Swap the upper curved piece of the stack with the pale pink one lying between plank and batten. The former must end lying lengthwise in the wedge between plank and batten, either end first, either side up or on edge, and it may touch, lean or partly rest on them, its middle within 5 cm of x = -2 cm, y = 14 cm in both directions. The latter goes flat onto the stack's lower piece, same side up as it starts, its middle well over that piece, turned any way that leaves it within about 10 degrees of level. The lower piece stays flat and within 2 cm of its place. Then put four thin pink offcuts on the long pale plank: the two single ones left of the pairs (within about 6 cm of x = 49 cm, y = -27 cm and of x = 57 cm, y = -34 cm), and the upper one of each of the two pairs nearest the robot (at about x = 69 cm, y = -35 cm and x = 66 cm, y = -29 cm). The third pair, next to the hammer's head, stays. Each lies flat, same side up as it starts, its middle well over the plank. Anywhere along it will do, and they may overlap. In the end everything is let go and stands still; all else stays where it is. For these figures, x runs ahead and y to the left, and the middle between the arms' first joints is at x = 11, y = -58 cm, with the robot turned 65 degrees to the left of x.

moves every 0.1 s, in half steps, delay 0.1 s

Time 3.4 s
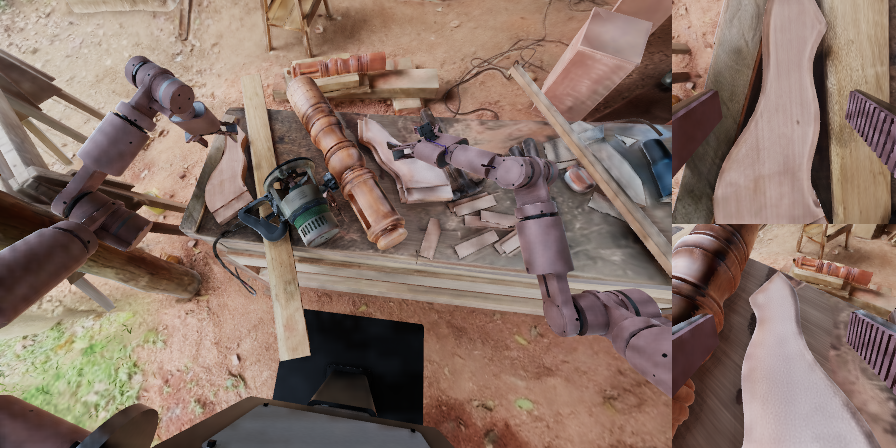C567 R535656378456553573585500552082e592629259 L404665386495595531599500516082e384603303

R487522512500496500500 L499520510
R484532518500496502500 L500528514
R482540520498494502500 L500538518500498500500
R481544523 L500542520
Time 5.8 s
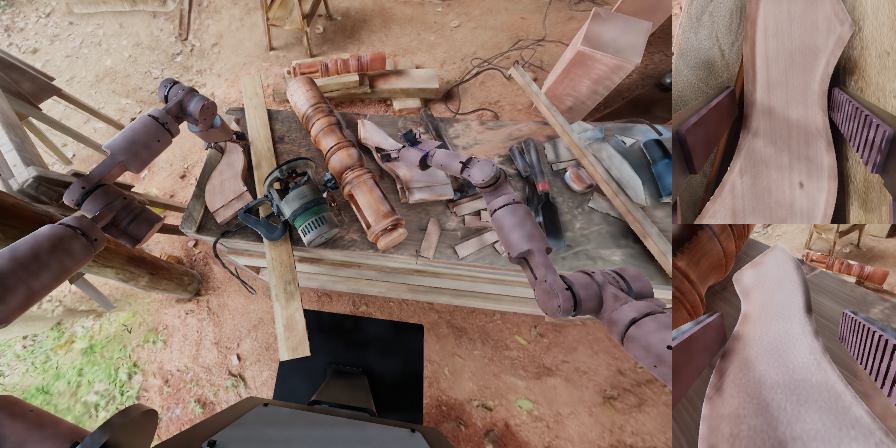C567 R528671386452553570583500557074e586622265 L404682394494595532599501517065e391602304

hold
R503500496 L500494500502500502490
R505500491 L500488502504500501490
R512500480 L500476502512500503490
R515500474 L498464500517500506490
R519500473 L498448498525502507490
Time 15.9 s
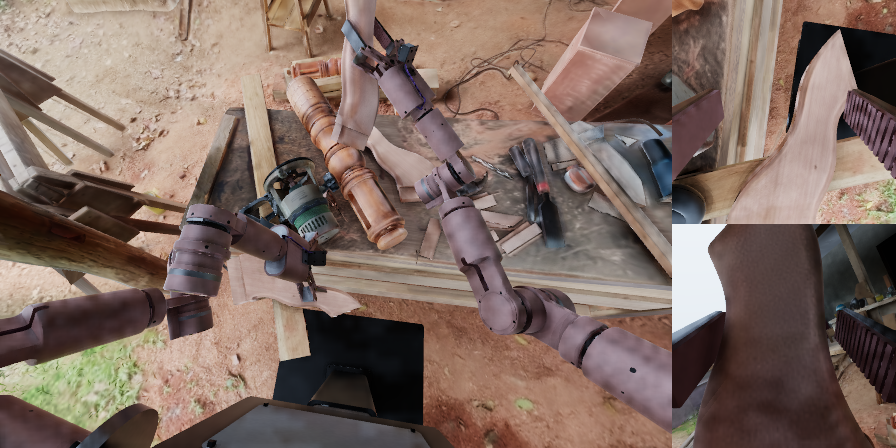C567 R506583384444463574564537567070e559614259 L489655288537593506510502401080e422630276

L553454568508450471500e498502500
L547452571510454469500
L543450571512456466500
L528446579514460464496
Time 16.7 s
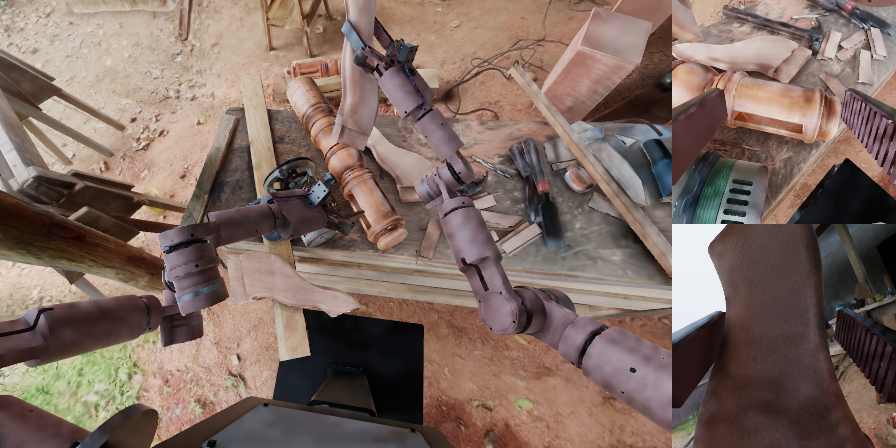C567 R506583384444463574564537567070e559614259 L500627326566552555566495425074e412638270

L470428602525478457495e441540459
L468432599523480457495e454536453
L470436596523480459500
L474448582518482466500
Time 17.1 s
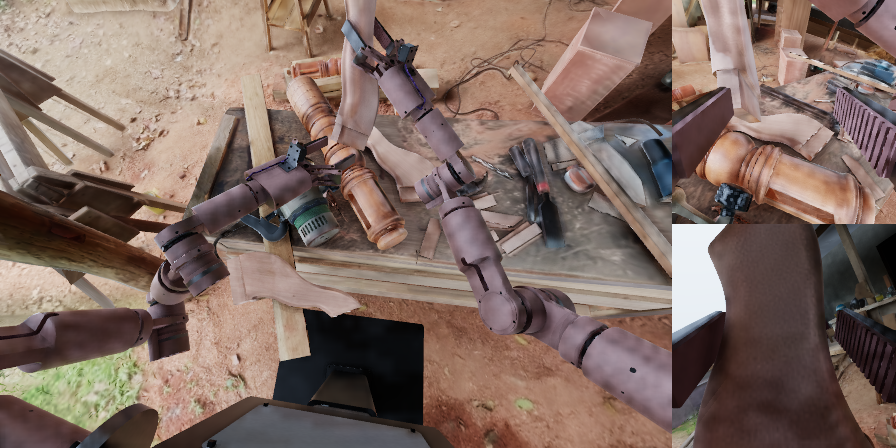C567 R506583384444463574564537567070e559614259 L495612345568521570573486433069e405644264

L480460565515486472500
L484472546510490483500
L490484530505494489500
L496490515503498494500
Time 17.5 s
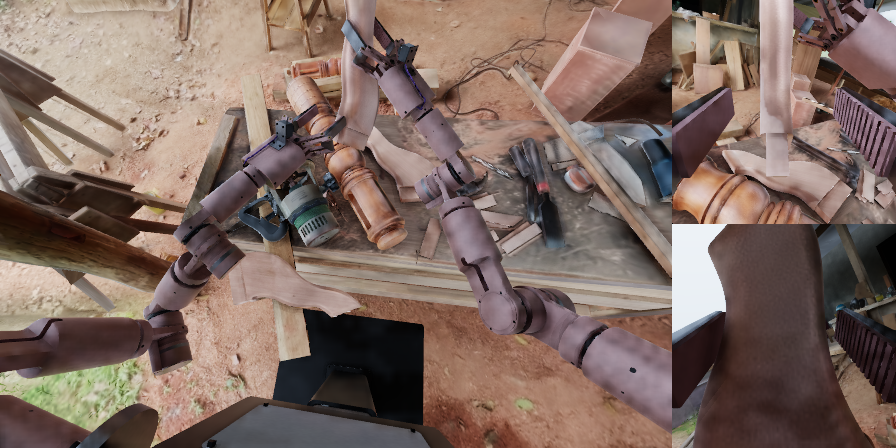C567 R506583384444463574564537567070e559614259 L492606355565505576575480437069e404646259

L499498504
hold
hold
L505502507
L510502515
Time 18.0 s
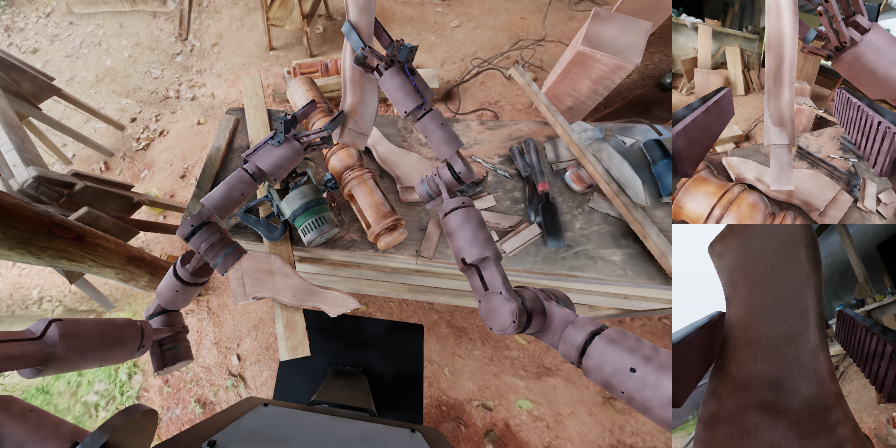C567 R506583384444463574564537567070e559614259 L492606356564505576575480437069e404646260

L522502530
L529502543
L534500550500500500487
L539500554500500500487
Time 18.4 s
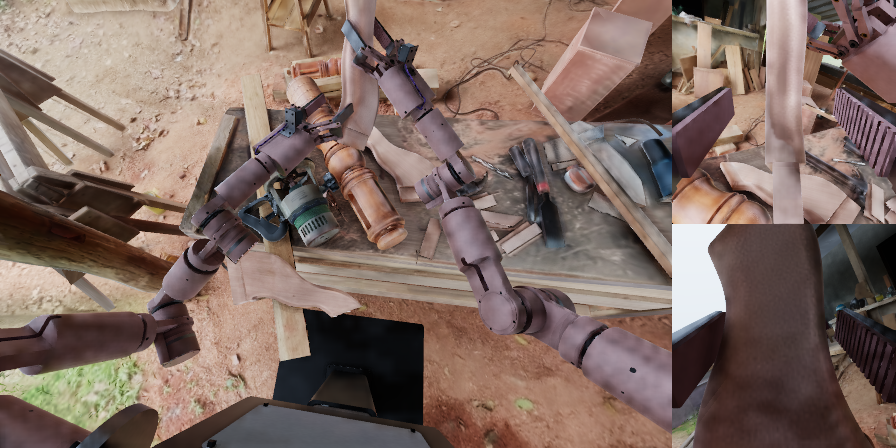C567 R506583384444463574564537567070e559614259 L498607364565505576575480437066e408643264

L532500546500498500491
L524498535
L517498522
L510498513
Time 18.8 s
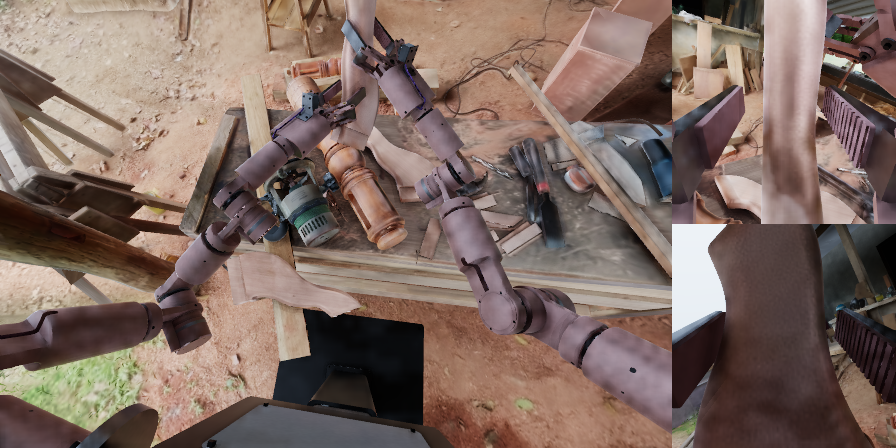C567 R506583384444463574564537567070e559614259 L504607372564505577576480438056e412639268

L505500505500500500460
L502500502500500500460
L500500500500500500460
L500498500500500498466
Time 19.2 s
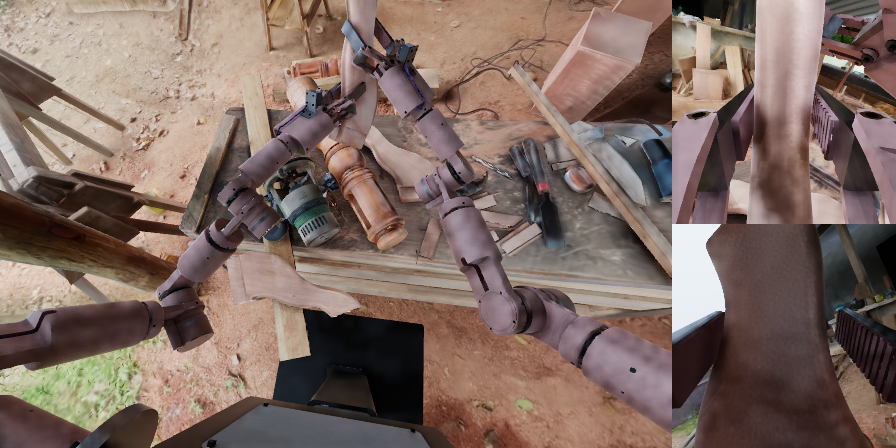C567 R506583384444463574564537567070e559614259 L505607372564505577576481438034e413639269

L500500500500500498466
L498500500500500498466
hold
hold
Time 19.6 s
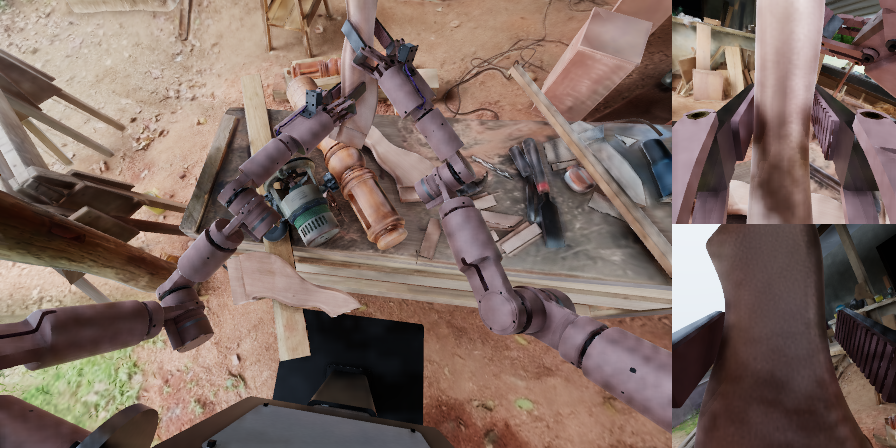C567 R506583384444463574564537567070e559614259 L505607373564504577576481438034e413639269

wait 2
R498500500500500500514
R500500500500500500513
R500498500500500500511
hold
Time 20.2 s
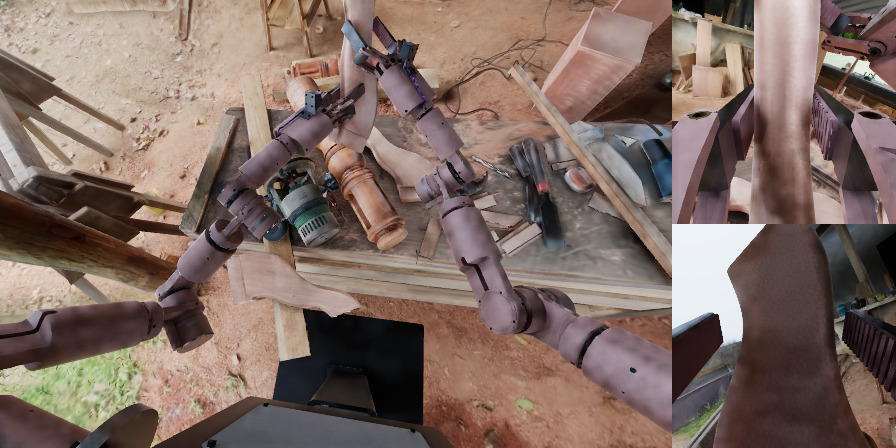C567 R506582384444462574563538568080e559613259 L504608373564505577576479438034e413639268

hold
hold
hold
R505504493
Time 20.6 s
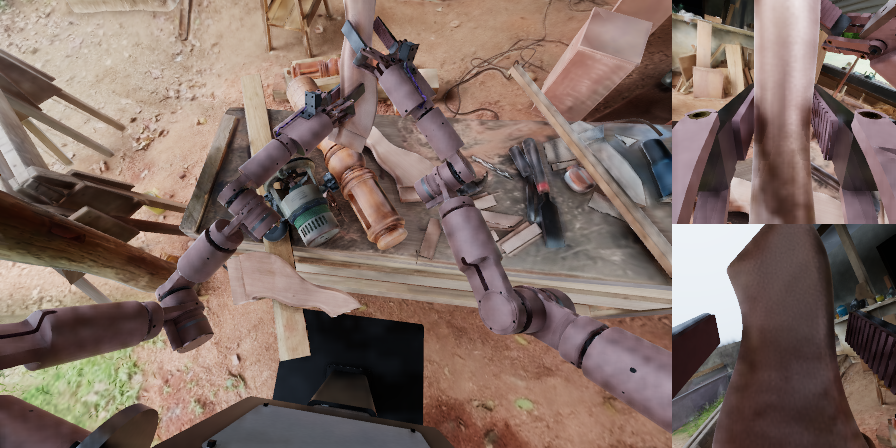C567 R506582384444462574563538568080e559614259 L504608373564505577576479438034e413639268

R510508487
R517514478
R524518469
R534530449499496494500 L495500495498500502490
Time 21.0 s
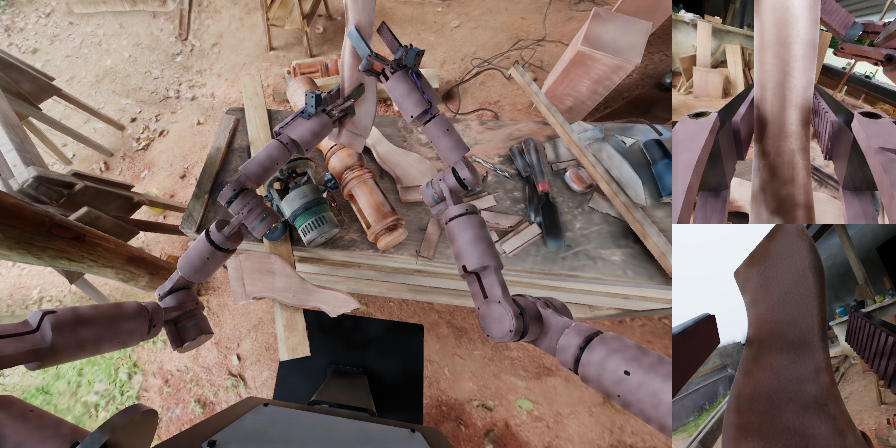C567 R510584380444462574564537568080e562621254 L504608373564505577576479438034e413639268

R543536436499494490500e553578453 L491500489494498503490
R553548421498492482500 L478500485491496505490
R555556409497488478500 L466500482487494506490
R560564400497484472500 L448500484479492509490
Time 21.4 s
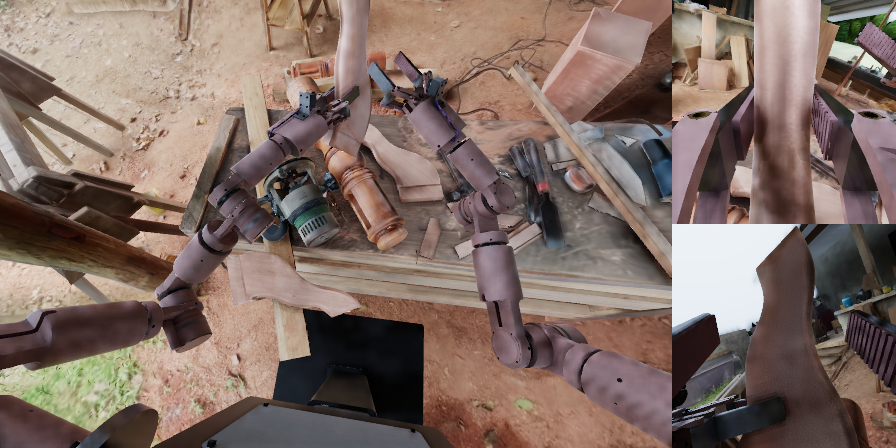C567 R520592363435469570562532572080e576636244 L499609370561513578579478442034e413638271

R559566394496482466500 L434502488471490514490
R551570391497480462500e609538456 L417496496468488516490
R542572386495478462500e600526459 L403498502464484517490
R530570385496480464500 L395492513462482517490
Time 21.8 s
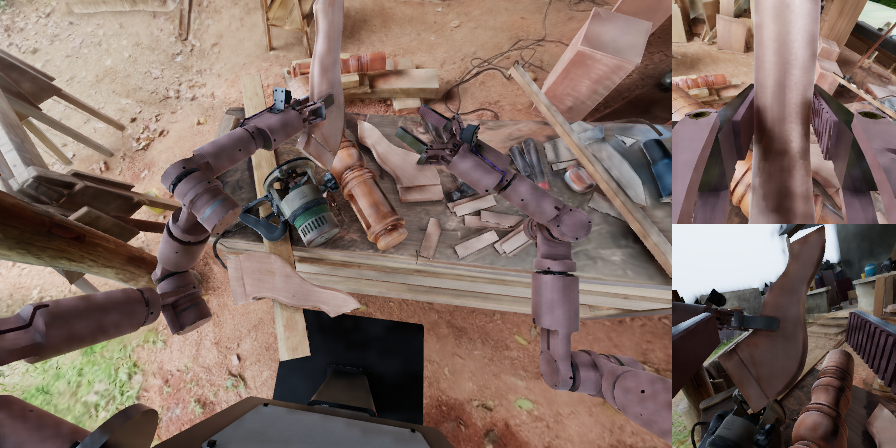C567 R529606339419490558556520581080e598645235 L481611368550541576586475456034e413630280

R518572385495480462500 L390496520458482519490
R501572381493478463500 L386500522460482519490
R489570380496478464500 L388504520462484517490
R479572380496478464500 L385516516464484517490
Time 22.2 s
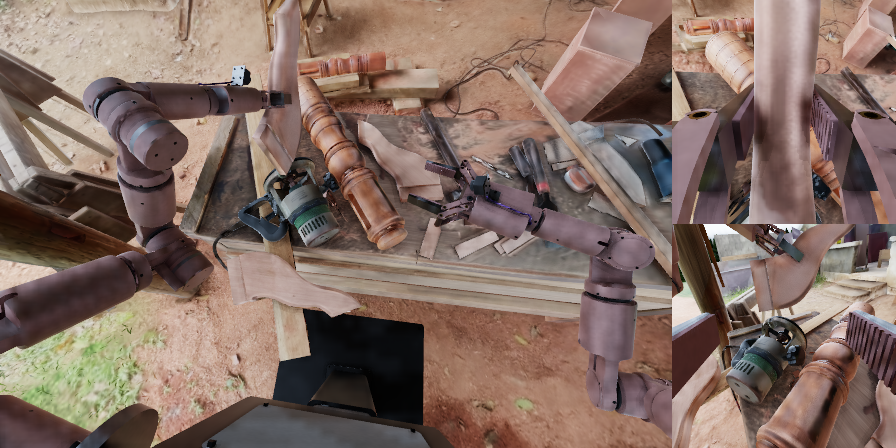C567 R530621314412515545546509588080e614647228 L458614371533570564594478475034e412614294

R473572378496478464500 L383524512464484517490
R466570387496480468500 L382538506466484516490
R461568398496480470500 L381546503469486514490
R451564413497482474500 L389560498471488514490e441486515
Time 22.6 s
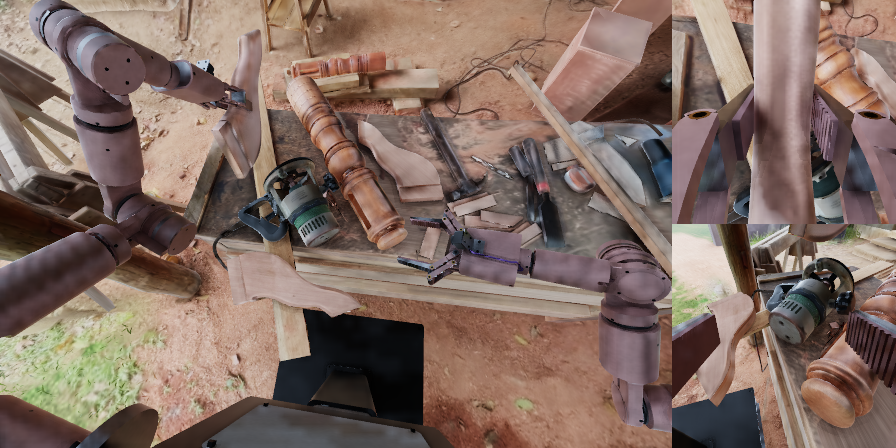C567 R523637290413539530533503594080e619646224 L433622373517587546598486490034e405604301

R443562426497486478500e461510495 L397566497475488511490e441496509
R433558444498490484500e444514489 L411572495477488511490
R426556459499492488500 L423576493477490511490
R418556470497492490500 L443580493479492509490
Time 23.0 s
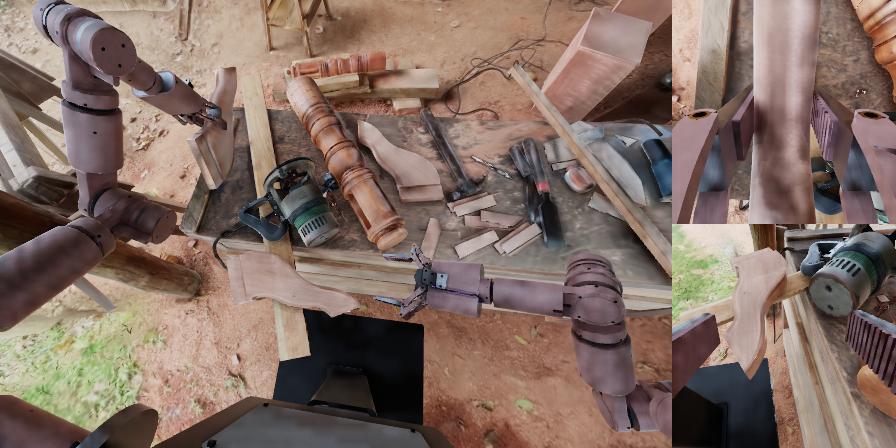C567 R507652277418553522525500597080e609648222 L413639372506595529600494500034e395604302

R413554479497494492500 L455582493483492508490
R419548482499496494500 L471578492487494508490
R427544483500496496500 L481574492487496506490
R440536487500496496500 L489560493490496503490
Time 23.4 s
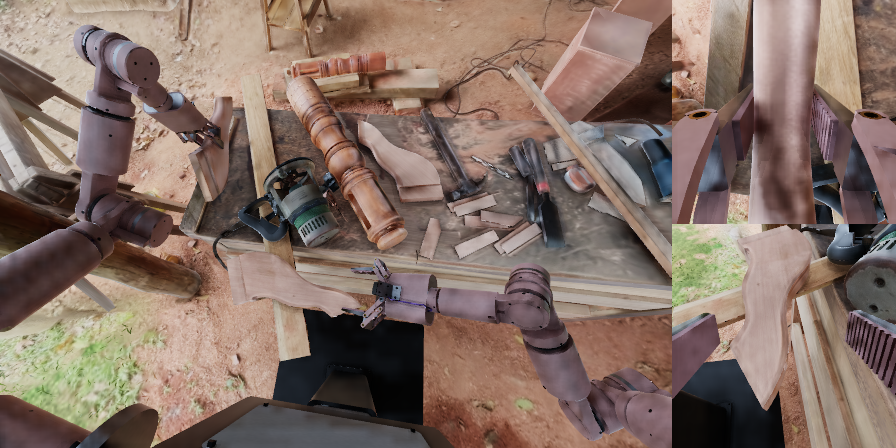C567 R491663274420556519523499597080e598649220 L407654371501598520600498505034e392606301

R452530490 L489548493493496505490
R467518492500498498500 L494534497494498503490
R477512493 L496524497496500502490
R488506497 L498512498
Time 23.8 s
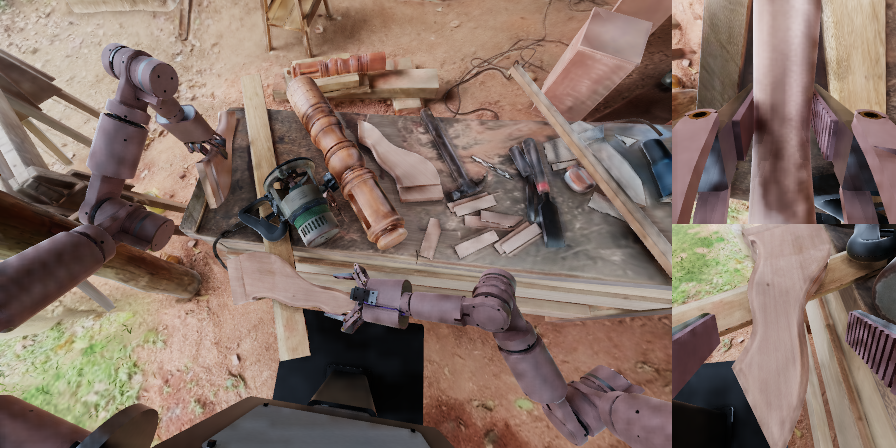C567 R485666273420558518522499598080e593649219 L406660370499599517600500506034e392608301

L498504498
hold
hold
R498506500 L500506500496500499490
R494512501500498500500 L500512500
